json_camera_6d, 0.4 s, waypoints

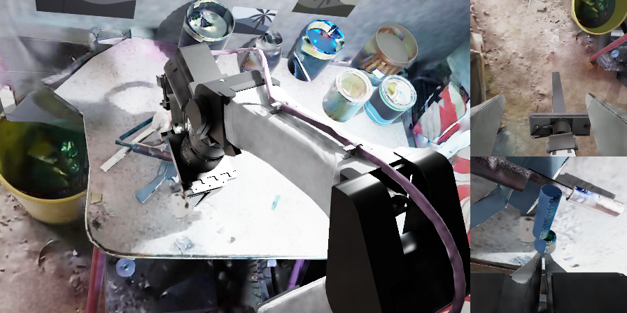R -62 59 723, -29 35 89, 90 -21 38, 3. L -398 -102 369, -31 -8 95, 95 1 31, 87. Camera 711, 28 -39 -88
{"right": {"position": [-0.062, 0.059, 0.723], "rotation": [-0.323, -0.912, 0.253, 0.901, -0.215, 0.377], "gripper": 0.003}, "left": {"position": [-0.398, -0.102, 0.369], "rotation": [0.031, -0.997, -0.074, 0.950, 0.006, 0.313], "gripper": 0.087}}

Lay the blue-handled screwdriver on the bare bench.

{"right": {"position": [-0.042, 0.028, 0.694], "rotation": [-0.097, -0.950, 0.296, 0.959, -0.010, 0.282], "gripper": 0.000}, "left": {"position": [-0.398, -0.102, 0.369], "rotation": [0.031, -0.997, -0.075, 0.950, 0.006, 0.313], "gripper": 0.087}}
